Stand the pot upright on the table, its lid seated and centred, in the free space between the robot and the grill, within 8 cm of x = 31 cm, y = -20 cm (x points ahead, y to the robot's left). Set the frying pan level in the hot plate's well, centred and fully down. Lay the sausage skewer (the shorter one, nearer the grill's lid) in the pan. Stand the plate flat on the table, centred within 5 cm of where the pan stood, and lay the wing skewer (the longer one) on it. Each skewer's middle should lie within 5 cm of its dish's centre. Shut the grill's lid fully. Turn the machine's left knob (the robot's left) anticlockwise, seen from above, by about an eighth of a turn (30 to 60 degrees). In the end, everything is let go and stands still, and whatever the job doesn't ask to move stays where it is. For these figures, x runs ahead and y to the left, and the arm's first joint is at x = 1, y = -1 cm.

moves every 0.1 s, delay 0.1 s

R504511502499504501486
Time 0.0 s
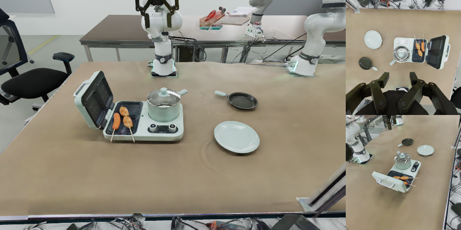C540 R492552432501600505400501495063e487492548

R508521504497509501486
R513534506496514502487
R517541511494517503500
R517538515494516503500
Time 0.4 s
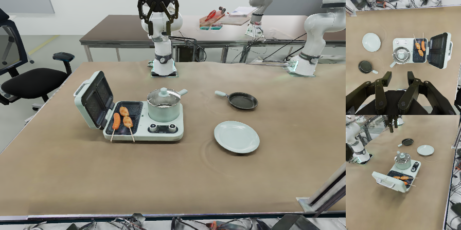C540 R494559431501600503400501503049e488491549

R516537518493517504500
R513536519493518504500
R512534519493517504500
R512536518492517504500
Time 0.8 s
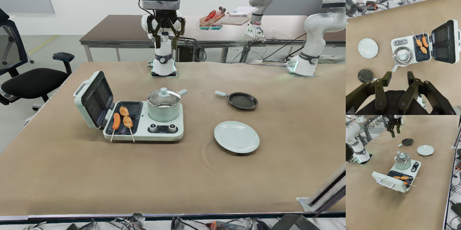C540 R500573433500600499402500521049e488491553

R512537517492518505500
R511535516492517505500
R511535516493518505500
R511536516492518504500
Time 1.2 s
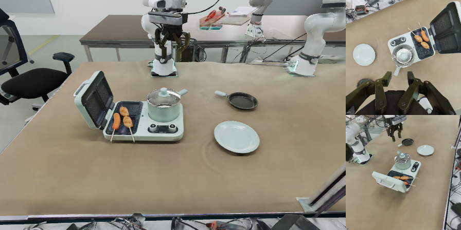C540 R504586435496600494407498538049e489491556

R509533514493517504500
R509534514492518504500
R508535513492518505500
R508534511492518505500
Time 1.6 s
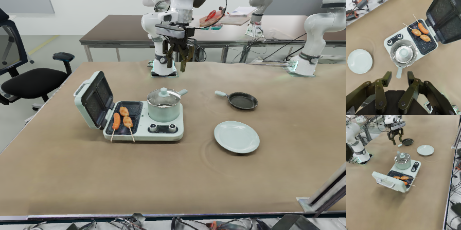C540 R509598438492599490416498554049e490491557

R506537510493516504500
R505537506494514503500
R503536503495512503500
R501529500496509503500
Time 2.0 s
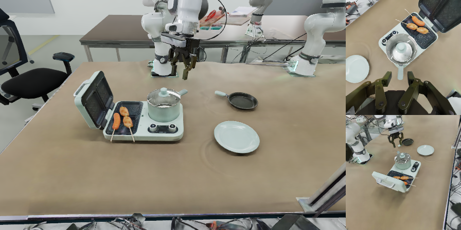C540 R513608442487598487425499566049e492491557

R500525498497506502500
R500521497498503502500
R499518497
R498515497
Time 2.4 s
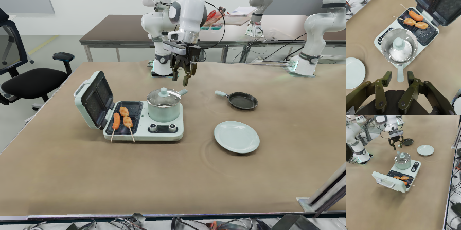C540 R514618443485598486429500571049e493491552

R499512497
R499511497
R499510497
R499510498
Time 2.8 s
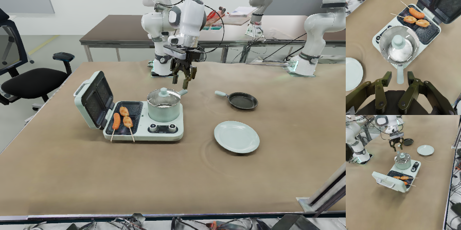C540 R514622443485598486430499571049e493492549

R499510498
R499507498
R499504498
R499501497
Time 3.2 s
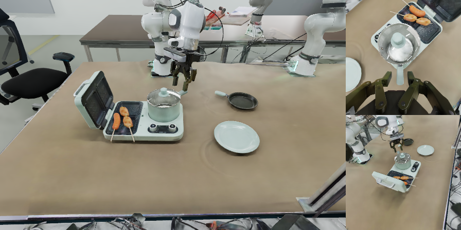C540 R514624443485598486430499571049e493492547

R499500497
R499500498
R499500498
R499500499
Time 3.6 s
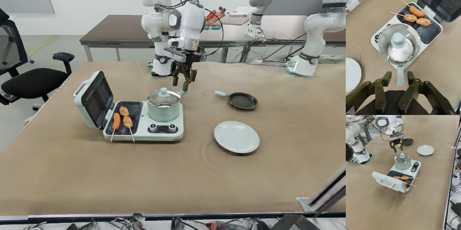C540 R514624442484598485430499571049e494492547

hold
hold
R496511496
R494521493
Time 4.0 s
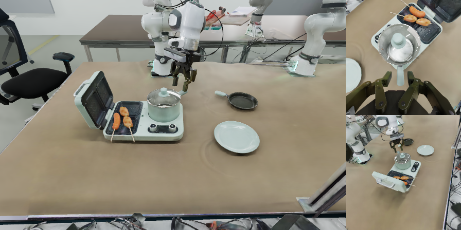C540 R514625442484598485430499571049e494492546

R492529492
R493531492
R494528492
R496518493
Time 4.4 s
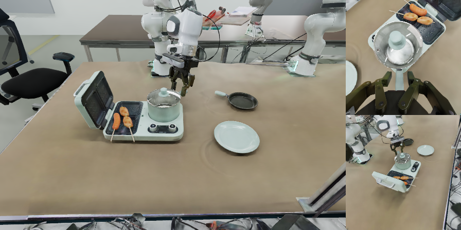C540 R511632441484597484430500571049e494493541

R497513493500500499500
R497509492
R496507491
R495508491
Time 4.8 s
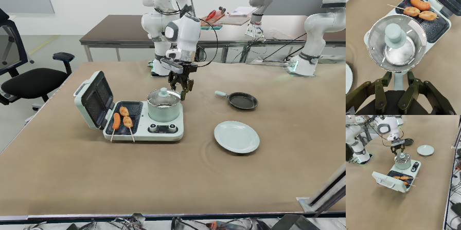C540 R511637440485598485429500571049e493494536

R495508491
R495509491
R495509491500500501500
R496506491
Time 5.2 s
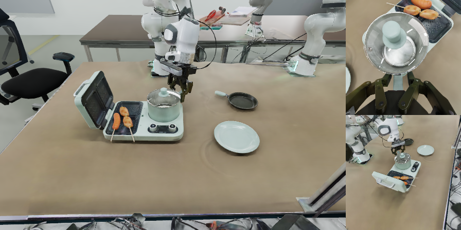C540 R510639440485598485429500571049e493495534

R497504492
R497501492
R497500493
R497499494
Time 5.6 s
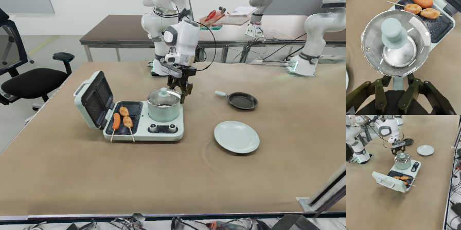C540 R510641439484598485429500571049e493495532

R497499494
R497499494
R497499494
R497499494
R498500495
R499500497
hold
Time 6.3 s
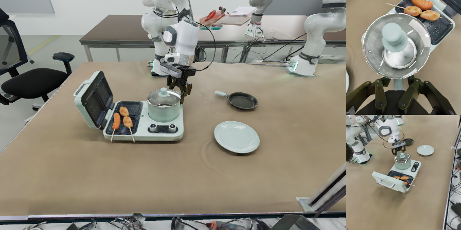C540 R509640438484597484429500571049e493495532

hold
hold
hold
R501500500500500500460
R501500500500500500460
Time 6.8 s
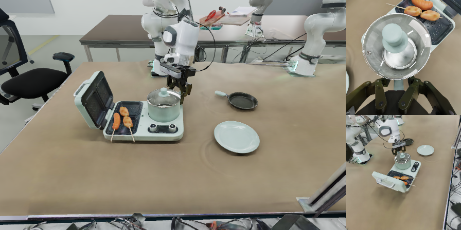C540 R509640438484597484429500571048e493495531

R501500500500500500460
R500500500500500500464
R499500500500500500474
R499500500500500500474
